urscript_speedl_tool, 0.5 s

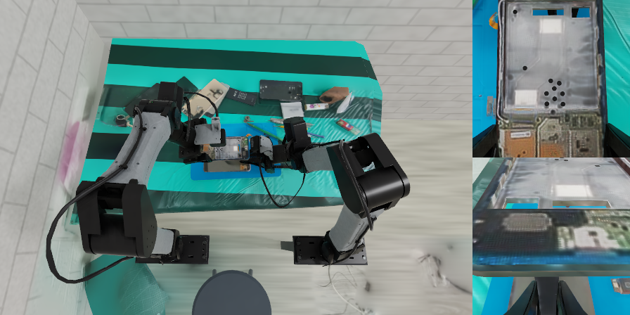R 30 786 242, -94 35 -3, -2 1 100, 15. L -78 716 254, 49 87 1, 4 -1 -100, 73. Camera 824, 1 95 30, 100 -1 0

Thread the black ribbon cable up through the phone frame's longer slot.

speedl(in_tool([0.000, 0.000, 0.000, 0.00, 0.00, 0.00]), a=5) # right
rq_move(223) # right
speedl(in_tool([-0.006, -0.004, 0.008, 0.01, 0.02, 0.03]), a=5) # left
rq_move(99) # left
